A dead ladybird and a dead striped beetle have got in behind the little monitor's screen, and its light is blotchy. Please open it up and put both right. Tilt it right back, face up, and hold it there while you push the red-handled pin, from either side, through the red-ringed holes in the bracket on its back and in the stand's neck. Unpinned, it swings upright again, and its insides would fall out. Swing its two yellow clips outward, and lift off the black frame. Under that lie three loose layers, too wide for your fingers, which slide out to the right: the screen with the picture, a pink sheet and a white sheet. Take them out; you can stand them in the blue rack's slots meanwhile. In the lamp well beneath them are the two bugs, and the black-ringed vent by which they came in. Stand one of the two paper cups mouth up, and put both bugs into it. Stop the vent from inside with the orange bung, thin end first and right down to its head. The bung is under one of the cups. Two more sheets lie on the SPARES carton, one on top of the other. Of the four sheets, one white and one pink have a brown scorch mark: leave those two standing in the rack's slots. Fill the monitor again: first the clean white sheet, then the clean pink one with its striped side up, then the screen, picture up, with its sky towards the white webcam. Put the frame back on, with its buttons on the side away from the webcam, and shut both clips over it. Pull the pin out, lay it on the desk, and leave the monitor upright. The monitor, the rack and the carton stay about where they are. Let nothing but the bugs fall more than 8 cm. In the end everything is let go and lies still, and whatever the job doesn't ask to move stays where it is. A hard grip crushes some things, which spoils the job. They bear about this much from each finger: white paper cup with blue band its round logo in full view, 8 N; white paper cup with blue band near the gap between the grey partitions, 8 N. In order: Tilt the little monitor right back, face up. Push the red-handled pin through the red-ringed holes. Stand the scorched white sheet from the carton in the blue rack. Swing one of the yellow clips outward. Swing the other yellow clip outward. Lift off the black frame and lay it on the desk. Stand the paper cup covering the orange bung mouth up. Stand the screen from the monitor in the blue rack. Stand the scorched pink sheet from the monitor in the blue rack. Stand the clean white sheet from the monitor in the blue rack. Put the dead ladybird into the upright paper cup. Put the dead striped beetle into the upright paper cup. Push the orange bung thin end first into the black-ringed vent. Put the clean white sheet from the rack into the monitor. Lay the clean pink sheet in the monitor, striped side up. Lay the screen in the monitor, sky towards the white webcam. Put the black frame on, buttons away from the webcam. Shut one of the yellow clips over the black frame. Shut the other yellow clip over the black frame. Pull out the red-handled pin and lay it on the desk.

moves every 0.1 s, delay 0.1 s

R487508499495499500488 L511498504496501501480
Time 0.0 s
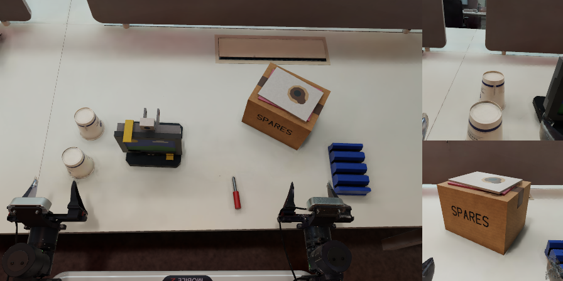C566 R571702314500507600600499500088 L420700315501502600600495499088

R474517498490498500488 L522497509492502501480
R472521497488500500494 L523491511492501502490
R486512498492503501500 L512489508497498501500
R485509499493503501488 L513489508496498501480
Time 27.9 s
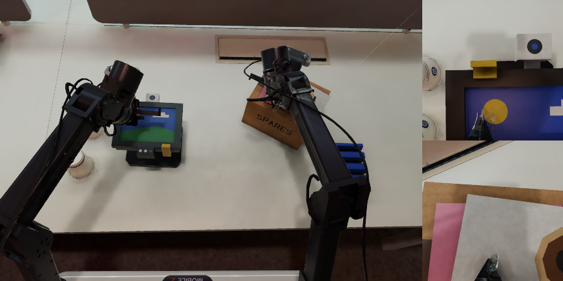C566 R561703383529579554589497455000 L459696355500589545600503495000

R500504498 L504481514509499496500
R500503498 L505481513509499496500
R500503498 L505481513509499496500
R500503498 L505481513509499496500
R500503498 L504481514509499496500
R500503498 L504481514509499496500
R500503499 L503484510507499497500
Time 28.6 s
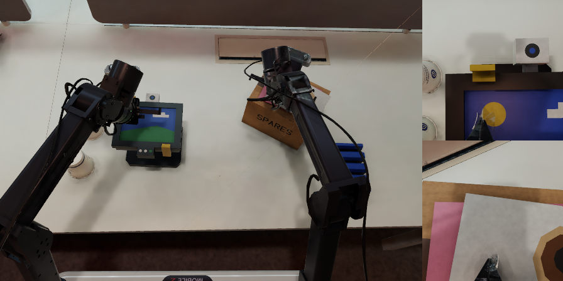C566 R561703383529579553589497455000 L459695357501588547600502495000

R500503499 L503486509506499498500
R500503499 L503487509506499498500
R500503499 L502488508505499498500
R499503499 L501489508505499498500
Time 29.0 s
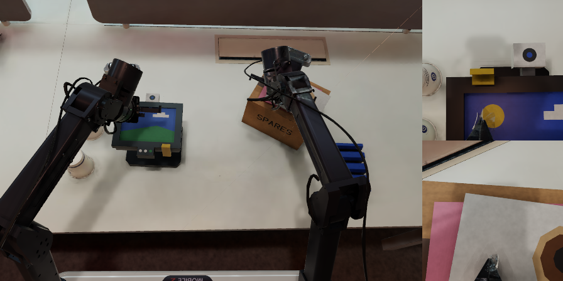C566 R561703383529579553589497455000 L460694357501588548600501495000

R500503499 L501489508505499498500
R500503499 L502490508505499498500
R500503499 L502490508505499498500
R499503499 L502490508505499498500
R499503499 L502490508505499498500
R500503499 L502490508505499498500
R500503499 L502491507505499498500
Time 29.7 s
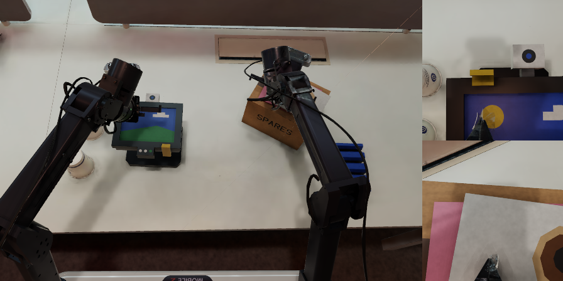C566 R561703383529580553589497455000 L460693357501587549600501495000

R500503499 L501493505503499499500
R499503499 L500495502
R500503499 L499497501
R499503499
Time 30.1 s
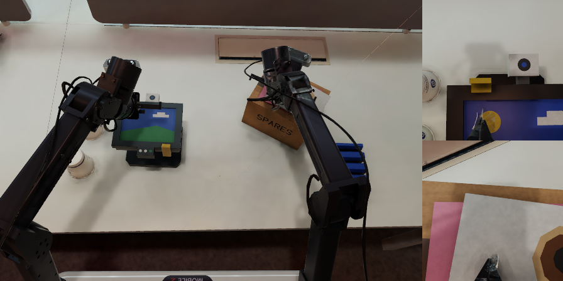C566 R561703383529580553589497455000 L460691359502586551600500495000

R499503499
R499503499
R497499502501499500500 L499503506
R494494504502499501500 L499506512500499501500
R485494511503497501500 L499507516500498500500
R477496517504496501500 L500506517501498500500
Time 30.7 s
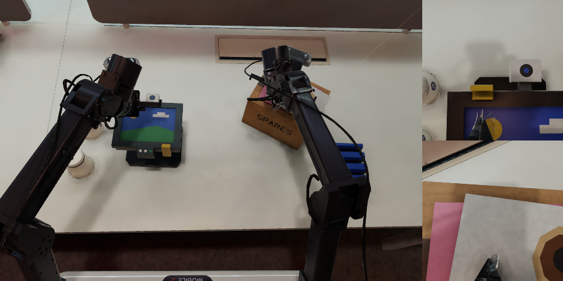C566 R561701384529579554589498455000 L460693362501586551600500497000

R475503516503496501500 L500503518
R480505513502497501500 L501503519502498499500
R491505508501499500500 L501503519502498499500
R497508504500499500500 L501503519502498499500
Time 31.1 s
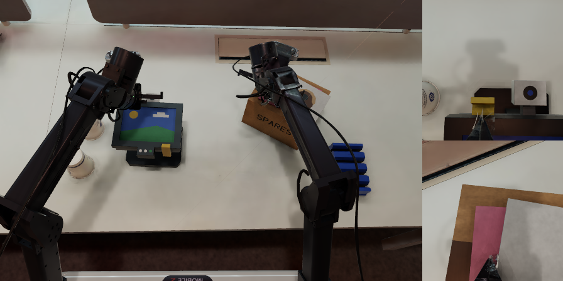C566 R554703387526578556591498459000 L460694367501586552600500499000

R504504499500500500500 L500501513
R508502495499501500500 L500501506
R511502492497502500500 L500501502
R513503491497502500500 L500501502
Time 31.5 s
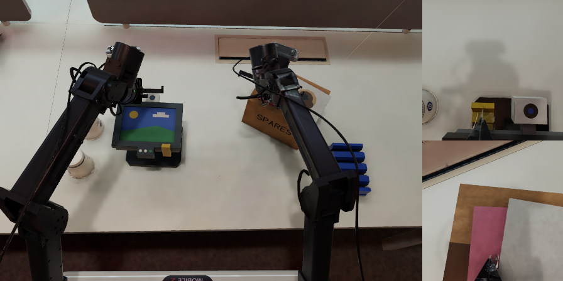C566 R555704387527578556591498458000 L460695371500585553600500500000

R509503493 L500501502
R507502494 L500501502
R507502493498501500500 L500501502
R508502493 L500501502
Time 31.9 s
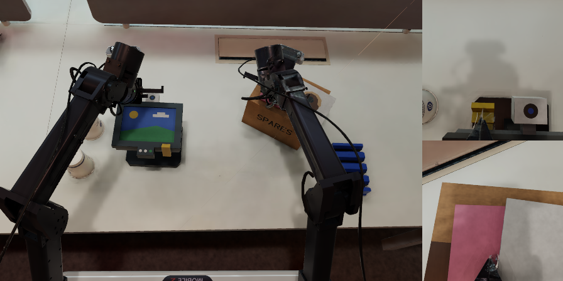C566 R558704385528579555590498457000 L460695371500585553600500500000

R506502495 L500501502
R506502495498501499500 L500501502
R506501494
R508500493498502499500
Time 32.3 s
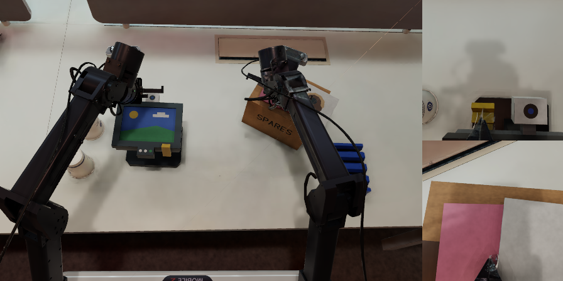C566 R560704384528579554590498456000 L460695371500585553600500500000

R506500495
R504500497
R503500497
R503500497
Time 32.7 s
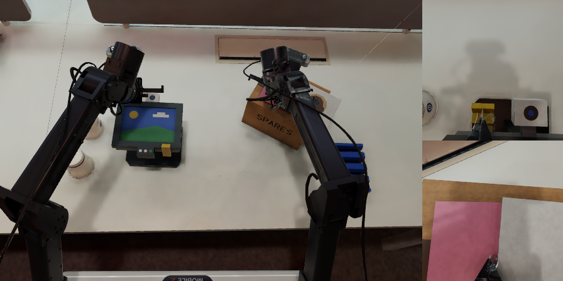C566 R561704383529580553589497455000 L460695371500585553600499500000

R503500497
R502500498
R502500498
R502500499
R502501499
R502500499
R502500499
R502500499
R502500499
R502500499
R502500499
R501487497502496496500 L501487496
R500475497504492492500 L502474491
R501473498506491490514 L509480478
R502477499508490490507 L517494467497501501500
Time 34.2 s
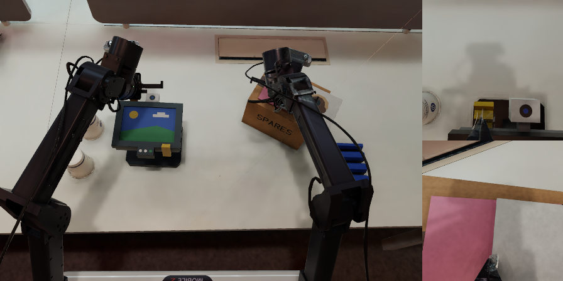C566 R563699380532577555591491461003 L461688369500584555600499501000

R502484499507490491500 L522501463496502501500
R503486499508490491500 L521498465
R504487499509491491500 L519496466498500500500
R505487500509491491500 L520497466
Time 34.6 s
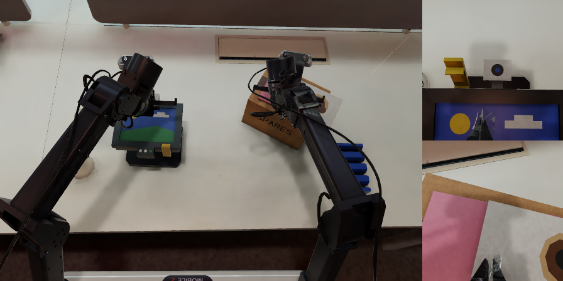C566 R565697377533570563594482471005 L471689357501586551600500498000

R502488503507494494500 L511498476
R502488503507494495506 L511498476498500501500
R503490500507493494506 L513498472
R504489499507491492500 L519498464497501501500
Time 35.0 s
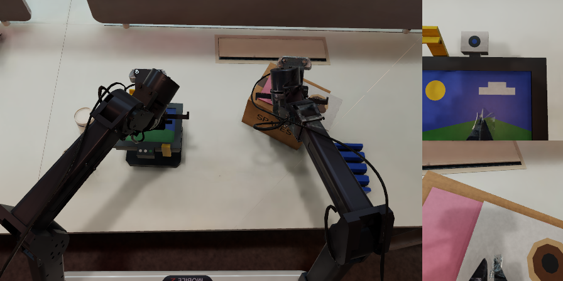C566 R566696375533565569594475478010 L477689348501587550600501497000

R501488502507494495500 L512497475
R503488501508492494500 L505504482
R505488497509489491500 L505509483
R507486496510487488508 L506506487
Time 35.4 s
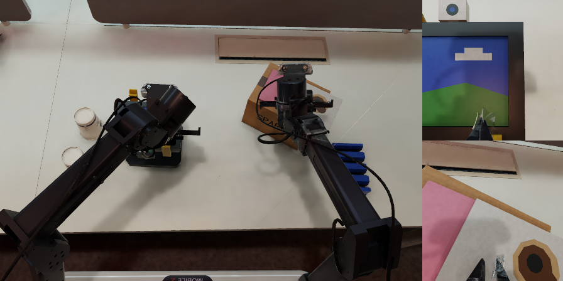C566 R569695373532559574594468485010 L482691341501588548600501497000

R505484497511486488508 L503500494
R505485497511486488508 L498496499
R505485497510485488500 L497496499
R505485497510485488506 L497497498
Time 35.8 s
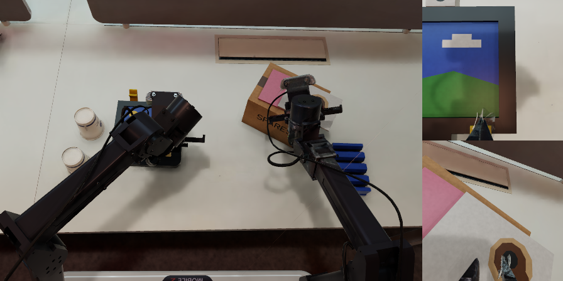C566 R573694368528548583589455496019 L484692338501588548600501496000

R505486496511485487500 L497497498
R504487496511485487506 L497497498
R504487496511485487500 L497497498
R504487496511485487500 L497497498
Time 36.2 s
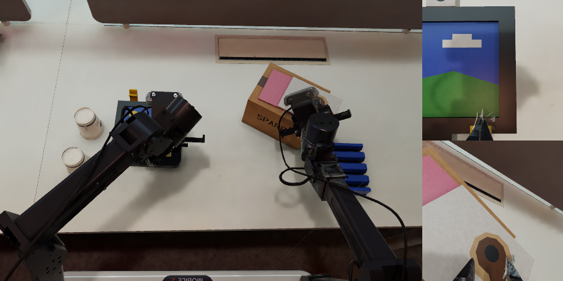C566 R577693364519536591580440507027 L484692338501588548600501496000

R504488495511485487500 L498497498
R504489495511485487500 L498496498
R504489495511486487500 L498497499
R504490495511486487500 L498498499
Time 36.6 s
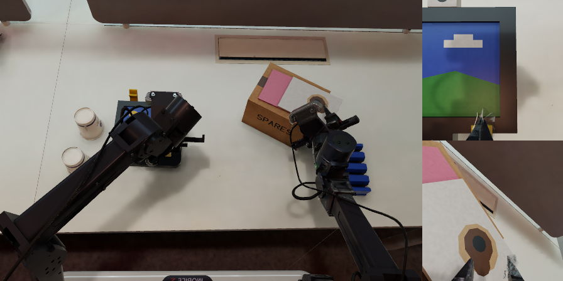C566 R581694361510527596570430513027 L484692338501588548600500497000

R504490494511485487500 L498498498
R503491494511485487500 L498498498
R503492494511485486500 L498498498
R503494493511485486500 L498498498
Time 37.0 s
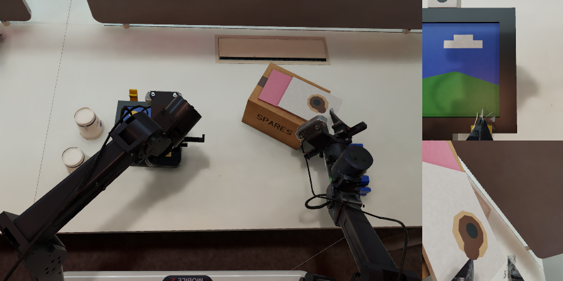C566 R585695357497517599555418516027 L484692338501588548600500497000

R504497493510485486500 L498498498
R504497492510484485500 L498499499
R504498492511484485500
R504500491511483484500
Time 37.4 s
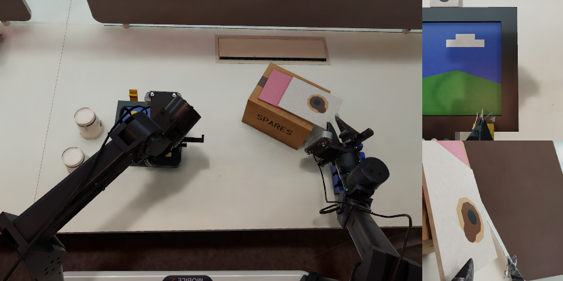C566 R590697354483510598539409516027 L483692338501588548600501497000

R504501490512482483500
R503501492511483483500
R501502494510484484500
R499502498510486486500
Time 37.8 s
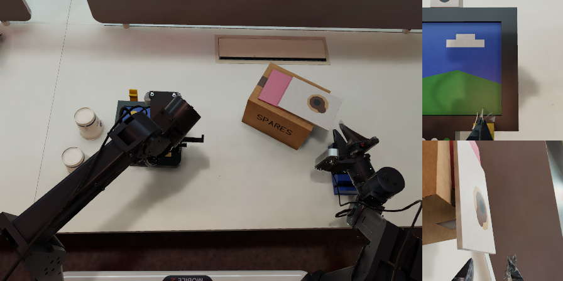C566 R593701351468505595522403513027 L483692338501588548600501497000

R498503499509488488500
R497499500507492491500
R497499501505494493500
R497501502505494493500
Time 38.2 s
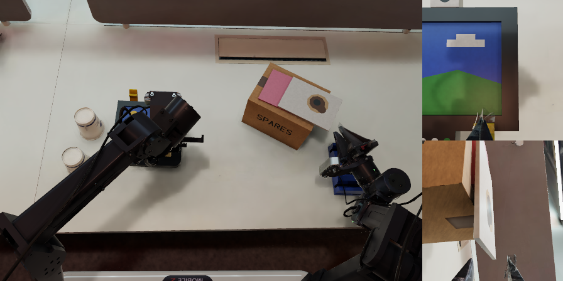C566 R594703350458503591511401508027 L483692338501588548600501497000

R498503502505494493500
R498503502505493493500
R498503502505493493500
R497501501504495495500
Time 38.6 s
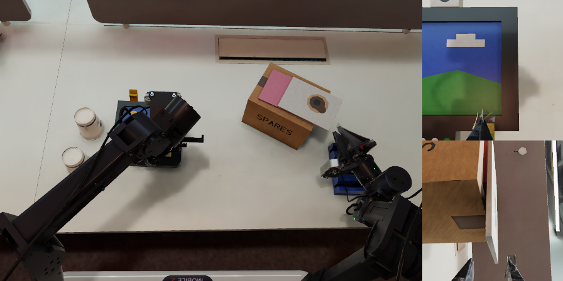C566 R594706351452503588504400505027 L483692338501588548600501497000

R497498500504497496500
R497496500503498497500
R497496500502498498500
R497497500502498498500
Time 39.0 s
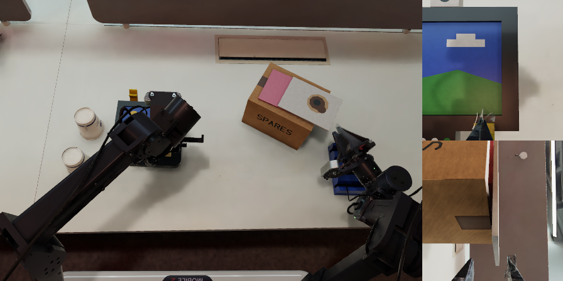C566 R594706351452502587502400504027 L483692338501588548600501497000

R497497500502498498500
R497496499502498498500
R497496499502498499500
R497496500502498499500
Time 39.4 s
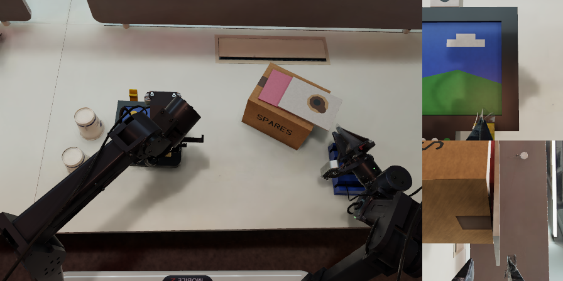C566 R594706351452503587502400504027 L483692338501588548600501497000

R497496500502498499500
R497497500502498498500
R497496500502498498500
R497497500502498499500
R497497500502498499500
R497496500502498499500
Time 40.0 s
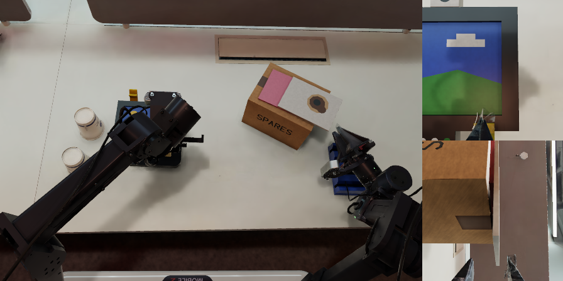C566 R594706351451502587501400504027 L483692338501588548600501497000

R497497499502498499500
R497497499
R493497510502497499500 L500504496499501501500
R490498521502496499500 L500509492498502503500
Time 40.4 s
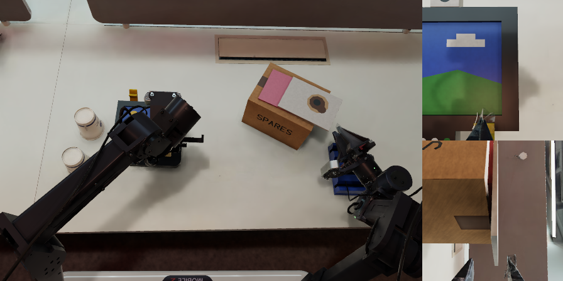C566 R594706352451502587501400503027 L483692338501588548600501497000

R487498525502497499500 L500508488498502503500
R487499522 L501505485499503502500
R491498513 L500501484499503501500
R496498505 L500503483498504501500
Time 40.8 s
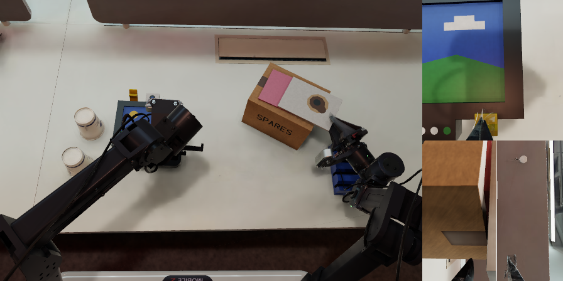C566 R590706360449502586501400502027 L482694334499588547600504494000

R499498501 L501505482497504501500
R499498501 L501505481497504501500
R499498501501499499473 L501504487497503501500
R499498501501499499473 L502502493
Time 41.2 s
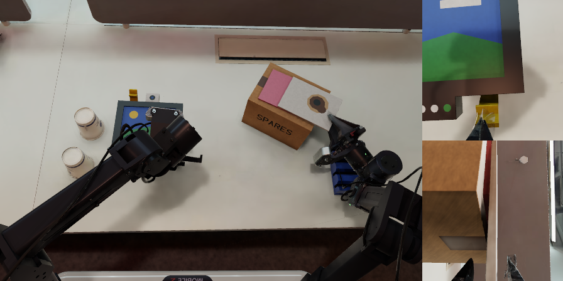C566 R589706360449502586501400503020 L482695329499589546599506490000

R498498500502499499486 L502503496
R498500500501499499495 L502503496
R498500500501499500495 L502503496
R498500500501499500495 L502503496
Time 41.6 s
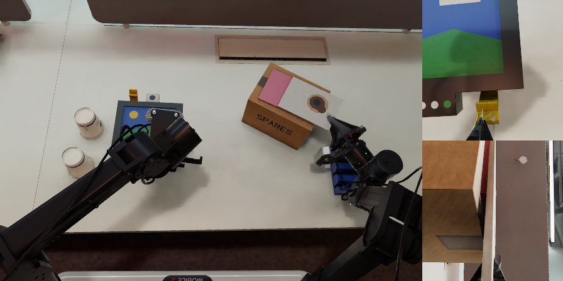C566 R590705361449501586501400502005 L482694328499589546599506490000

R498491500 L502503496
R498481500500500499495 L502503496
R498472500497502497495 L502503496
R499466501496503495496 L502503497
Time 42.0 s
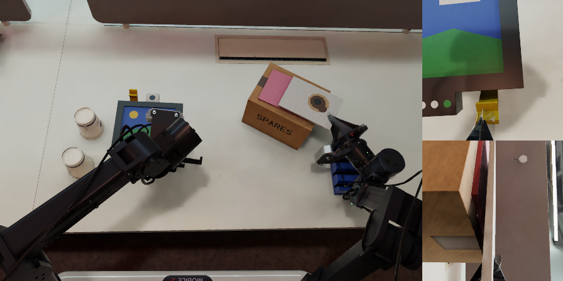C566 R590701360451504587501400505005 L482695328499589545599506490000

R499468501493505494496 L502502498
R498472501490506493495 L502502499
R497474501490506493495 L502502499
R498475500490506493495 L502501499
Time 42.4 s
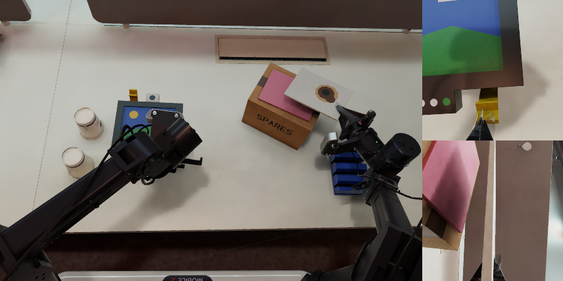C566 R591690361459516590495401516005 L482695328499589545599506490000

R498479499492505494495 L502501499
R498480499493504494495 L502501499
R498482499493504494496 L502501499
R499481498494504494495 L502502499
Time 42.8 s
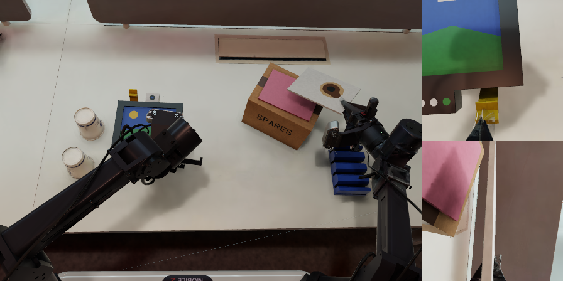C566 R591684360468532589490405530005 L482695327499589545599506489000

R499481497494505494495 L501501499
R500482497493505494495
R500483496492505493495
R501484494492506493495
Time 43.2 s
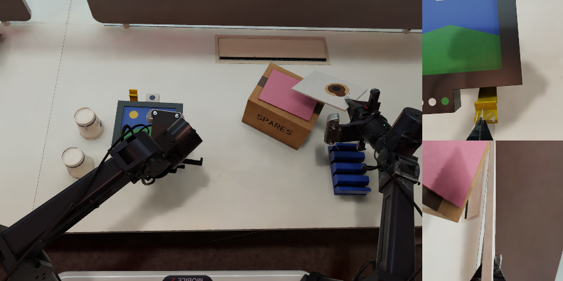C566 R592680358479545587487411543005 L482695327500590544599506489000

R501486493491506493496
R502486493491506493495
R502488493490507493496
R503492493490507493495
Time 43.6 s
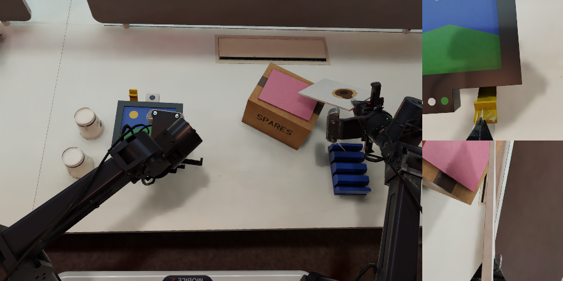C566 R594675354494561579484421559005 L482695327500590544599506489000

R504494491489508492495
R505494490488509492495
R506495489487509492495
R507496488487510492495
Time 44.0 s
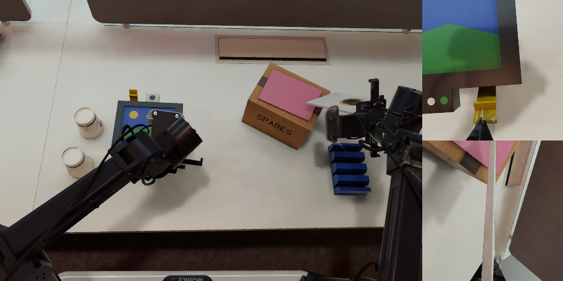C566 R596675349508572569483433572005 L483695327500590544599506489000

R507498487486511492495
R507499487486511491495
R506501488487511492496
R507502489487511492495
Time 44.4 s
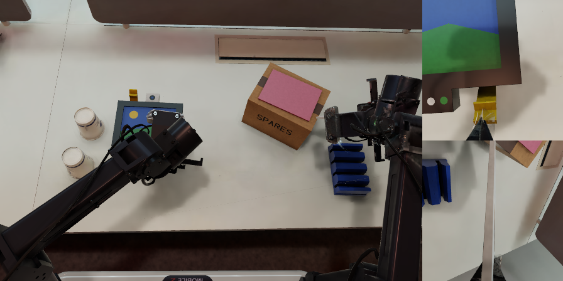C566 R599675343528583548488454588005 L483695327500590544599506489000

R506503490489510493495
R505504491490509494495
R505505493492508494495
R504506495493507494495
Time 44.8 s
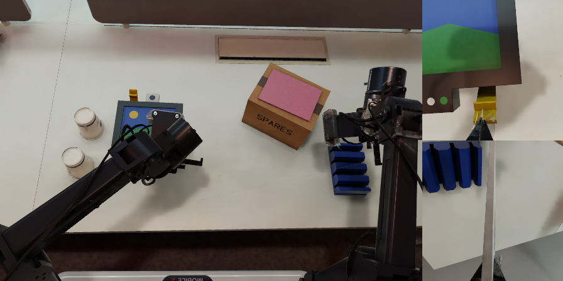C566 R601677338539587532494468594005 L483695327500590544599506489000

R504507496494506495495
R503508498495505496495
R502509500497504497495
R501511501498503497495
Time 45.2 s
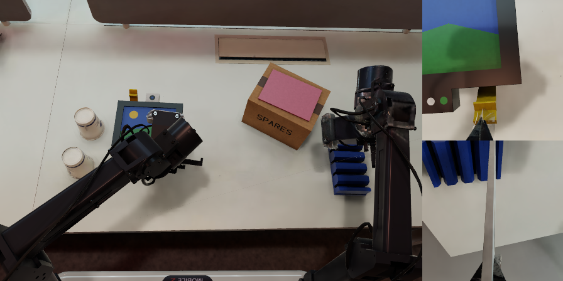C566 R603680336545587520500477597005 L483695327500590544599506489000

R501520502498502497495
R501527505499502497496
R504525509500502498495
R507519512501502498495
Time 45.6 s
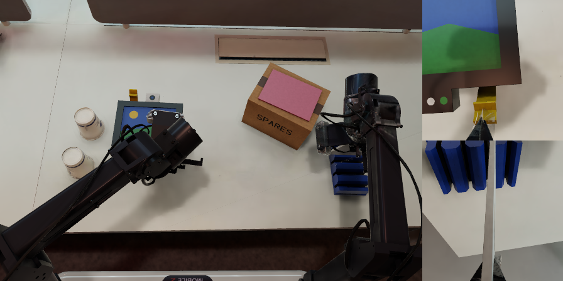C566 R603691335548587513502484599005 L483695327500590544599506489000

R512512516500501498495
R514507516499500498496
R513502515499500498495
R508499511
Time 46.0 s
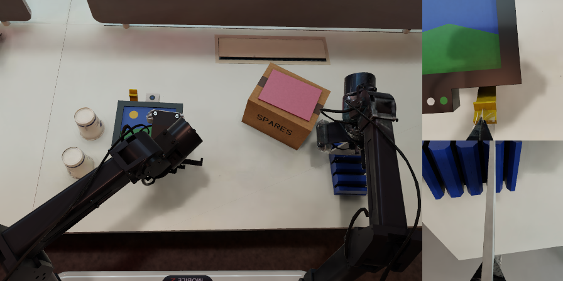C566 R607695339549587510504487599005 L483695327500590544599506489000

R506500509
R506499508499499499495
R507499509
R507500508
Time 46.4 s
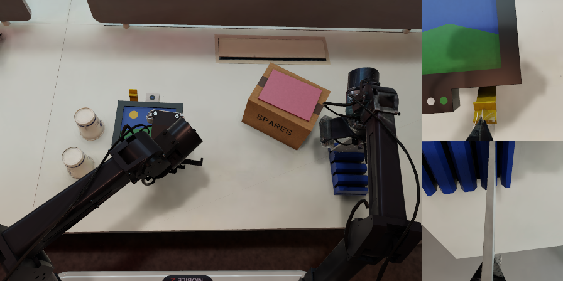C566 R609696341549587508504488599005 L483695327500590544599506489000

R506500508499499499495
R506499509
R504499507
R502499504
